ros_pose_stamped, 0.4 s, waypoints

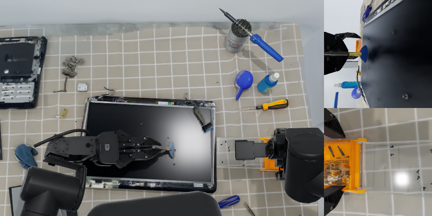R 249 -338 4, -1 -14 -99, 100 -4 0, 87. L 267 -2 97, 4 -90 -44, 100 5 -2, 8. Camera 135 -14 1109, 23 -1 -97, -3 -100 0
right_pose: {position: {x: 0.2493, y: -0.3382, z: 0.0040}, orientation: {x: 0.720, y: 0.691, z: -0.052, w: 0.050}}
right_gripper: {position: 0.0869}
left_pose: {position: {x: 0.2669, y: -0.0017, z: 0.0968}, orientation: {x: 0.580, y: 0.619, z: -0.370, w: 0.379}}
left_gripper: {position: 0.0080}

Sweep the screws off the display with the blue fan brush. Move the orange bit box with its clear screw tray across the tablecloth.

right_pose: {position: {x: 0.2499, y: -0.3336, z: 0.0045}, orientation: {x: 0.719, y: 0.692, z: -0.051, w: 0.050}}
right_gripper: {position: 0.0647}
left_pose: {position: {x: 0.2647, y: -0.0565, z: 0.0956}, orientation: {x: 0.580, y: 0.618, z: -0.373, w: 0.377}}
left_gripper: {position: 0.0000}
